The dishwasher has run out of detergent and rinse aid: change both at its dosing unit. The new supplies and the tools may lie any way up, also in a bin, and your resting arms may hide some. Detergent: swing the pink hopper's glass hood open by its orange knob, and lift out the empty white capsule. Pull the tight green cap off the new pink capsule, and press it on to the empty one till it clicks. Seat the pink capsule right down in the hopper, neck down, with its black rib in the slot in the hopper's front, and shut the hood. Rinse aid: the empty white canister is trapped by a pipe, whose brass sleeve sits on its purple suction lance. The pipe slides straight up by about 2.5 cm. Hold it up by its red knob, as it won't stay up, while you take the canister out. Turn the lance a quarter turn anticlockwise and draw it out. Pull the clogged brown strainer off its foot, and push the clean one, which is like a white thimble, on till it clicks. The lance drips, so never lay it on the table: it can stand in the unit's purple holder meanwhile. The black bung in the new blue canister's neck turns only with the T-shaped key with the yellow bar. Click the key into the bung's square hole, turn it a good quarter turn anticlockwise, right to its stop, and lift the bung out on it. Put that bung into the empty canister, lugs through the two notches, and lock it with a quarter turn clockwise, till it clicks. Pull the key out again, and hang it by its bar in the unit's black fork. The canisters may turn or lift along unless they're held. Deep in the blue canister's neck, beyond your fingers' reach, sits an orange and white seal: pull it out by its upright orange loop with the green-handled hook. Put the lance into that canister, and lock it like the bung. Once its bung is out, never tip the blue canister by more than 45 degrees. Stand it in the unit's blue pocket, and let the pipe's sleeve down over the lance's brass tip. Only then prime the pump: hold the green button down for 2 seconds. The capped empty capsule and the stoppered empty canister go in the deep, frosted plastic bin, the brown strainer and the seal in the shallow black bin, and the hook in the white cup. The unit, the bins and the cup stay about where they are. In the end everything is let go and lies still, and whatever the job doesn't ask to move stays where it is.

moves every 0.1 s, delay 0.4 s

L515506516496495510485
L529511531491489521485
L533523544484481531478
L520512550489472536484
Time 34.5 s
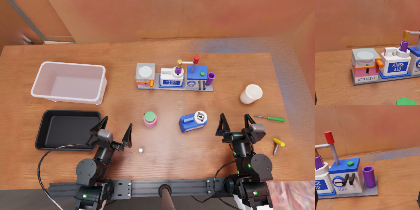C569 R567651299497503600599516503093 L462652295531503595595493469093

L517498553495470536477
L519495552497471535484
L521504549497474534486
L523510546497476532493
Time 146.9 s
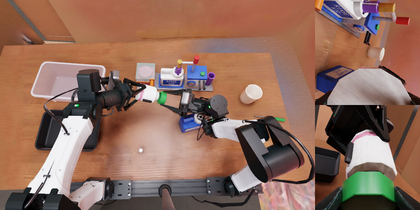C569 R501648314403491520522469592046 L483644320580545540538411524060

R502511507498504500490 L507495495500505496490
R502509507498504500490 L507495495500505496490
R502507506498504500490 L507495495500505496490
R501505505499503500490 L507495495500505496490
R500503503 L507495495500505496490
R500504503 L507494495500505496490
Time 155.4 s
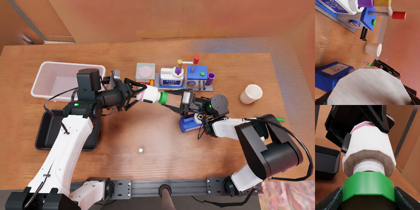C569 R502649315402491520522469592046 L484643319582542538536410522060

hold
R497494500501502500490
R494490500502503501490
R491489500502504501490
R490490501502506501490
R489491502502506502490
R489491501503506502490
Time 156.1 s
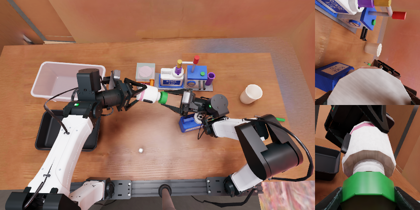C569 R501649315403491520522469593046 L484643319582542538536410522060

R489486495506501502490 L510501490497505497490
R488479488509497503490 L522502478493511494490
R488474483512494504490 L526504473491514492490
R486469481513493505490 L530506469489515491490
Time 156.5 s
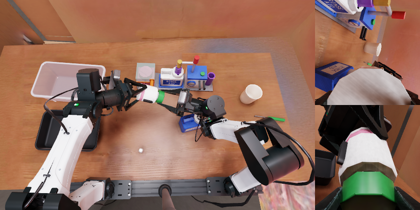C569 R498647315404490525527470592046 L484643319582542538536409522060

R483465477515491505490 L534510464487517490490
R480460474516489506490 L538514458484519489490
R480461474516489506490 L537514458484519489490
R480461475515490506490 L537513459484519489490
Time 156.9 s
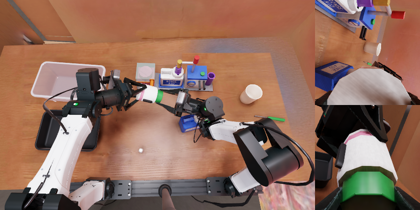C569 R497646315404489527529469590046 L484642319583542537536409522060

R480465479513491506490 L532517464485516492490
R481468482512493506490 L527520469486512494490
R481468482511493506490 L527520470486512493490
R481469482511493506490 L528520469486513493490
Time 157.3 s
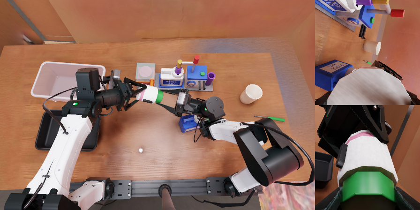C569 R497645315404488525528467590046 L484642318583542536536409522060

R485479488507496504490 L520517479490509495490
R490488494503498502490 L512512488494505497490
R494497500499501501490 L505508496498501499490
R499506505495503499490 L498505504501498500490
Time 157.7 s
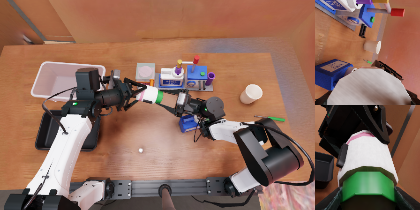C569 R497645314404488525527467590046 L484641318583542536536410522060

R498506504496503499490 L499506503
R498505501497501499490 L500507501
R498504499 L500506499
R498505499 L500507498
R498505499 L500507498
R497504498 L500507498
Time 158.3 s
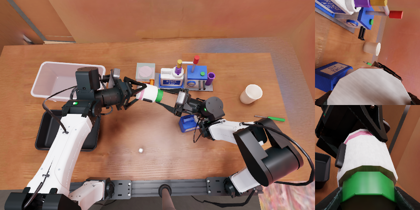C569 R497645316405488528530468590046 L484641319583542537537409520060

R498504499 L500507498
R498505499 L500507498
R497504498 L500506498
R497504498 L500505497
R497503497 L500505497
R497503497 L500505497
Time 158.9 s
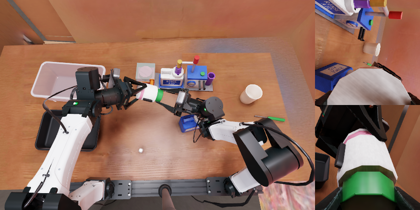C569 R497645316405488529531468590046 L484641320583542538537409520060

R497503497 L500505497
R497503497 L500504497
R497503497 L500504497
R498502498 L500503498
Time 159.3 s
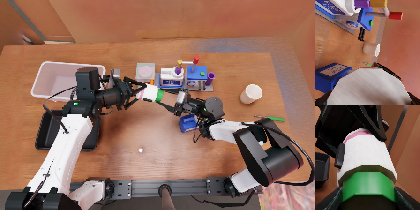C569 R497646316405488529531469590046 L484642320583541538536409520060

R498502498 L500503498
R498502498 L500503498
R498502498 L500503498
R498502498 L500503498
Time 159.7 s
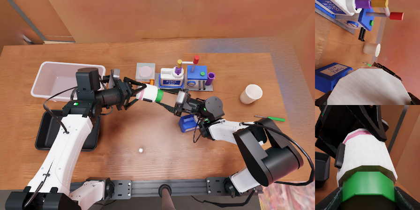C569 R497646316405489529531469590046 L484642320583542538536409521060

R498502498 L500503498
R498501498 L501502498
R499501498 L501502498
R499501498 L501502498
R499500498 L501501498
R500501500501497498490 L507494498500505500490
R502502502501495496490 L513486497501511498490
R498489497507494499490 L518490491499513496490
R494472493513494503490 L523492485499514494490
R491466490515495505490 L526493479497515492490
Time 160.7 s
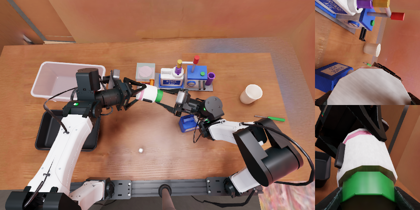C569 R497647316405490528530470591046 L484643319582542538536410523060

R489461489517494506490 L530495474494517491490
R486456486519493507490 L534498469492519490490
R483451484521492508490 L539502463489521488490
R484453485520492507490 L538503464489520488490
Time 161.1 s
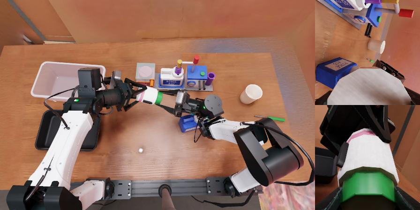C569 R497648315403492524525471592046 L484644319583545533538411527060

R484454485520493507490 L538504464489520488490
R484457487518493507490 L533507469490517490490
R484461490517494507490 L528510473490514493490
R484461490517494507490 L529510472490515493490
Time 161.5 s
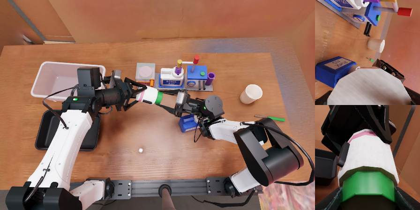C569 R497647314403491524525470592046 L484643318583545533538411526060

R484461490517494507490 L529510472490515492490
R489470495513496504490 L522506482495511494490
R493480500509498502490 L514502491499508496490
R497489504506500501490 L507499499503504498490
R501498508502502499490 L500495507506501500490
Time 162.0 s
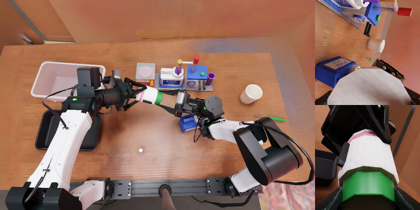C569 R497647314403490523525470592046 L484643318583545533538411526060

R501497507 L501496506505501500490
R501497506 L501496504504502500490
R501496504 L502496503503502500490
R501496504 L502496503503502500490
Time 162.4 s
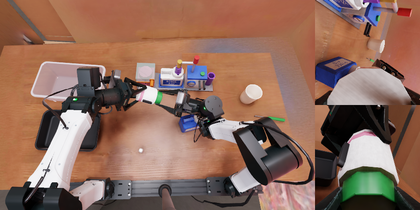C569 R496647315403490524526470592046 L484643319583545533538411526060

R501496504 L502496503503502500490
R501496504 L502496503503502500490
R501496504 L502496503503502500490
R501495503 L502496503503502499490
R501495503 L502495502503502499490
R501496502 L502496502503502499490
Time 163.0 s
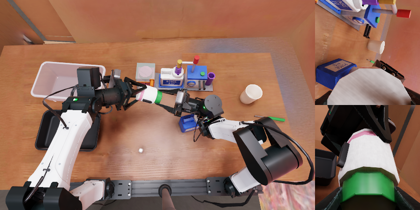C569 R496647315403491524526470592046 L484643319582545534539411525060

R501496502 L502496501502502499490
R501496502 L502496501502502499490
R501496502 L502496501502502499490
R501496502 L502496501502502499490
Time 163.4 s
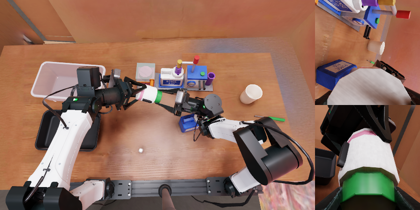C569 R496647316403491524526469592046 L484643320582545535539411524060

R501496502 L502496501502502499490
R501496502 L502496501502502499490
R501496502 L502496501502502499490
R501496502 L502497501
R501497501 L501497501
R500497501 L501497501
R500497501 L501497501
R500497501 L501497501
R500497501 L501497500
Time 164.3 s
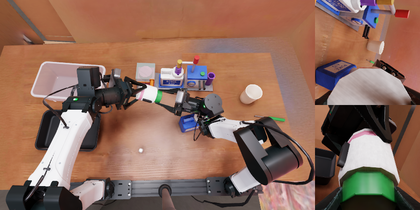C569 R496647316403491524525468591046 L484643320583544534538411523060

R500498501 L501497500
R500498500 L501497500
R502502501499501500490 L498497503502499501490
R503506503498501499490 L495496506503498501490
R505509504496502498490 L492495508504497502490
R505513503495502498490 L489494511505495502490
R505512502495502498490 L491493509504495502490
R505512501496502498490 L492493508504496502490
R504512500496501498490 L492494507503496502490
R504512500496501498490 L492494507503496502490
